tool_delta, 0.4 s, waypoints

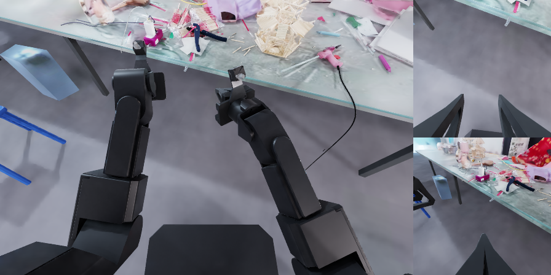R 33 374 360, -48 26 84, 87 0 50, 0. L -160 401 399, -6 75 66, 100 0 8, 42. Base. Camera 537, 0 87 50, 100 0 0

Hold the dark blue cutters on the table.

R500500500500500500500 L500500500500500500499 B520493500
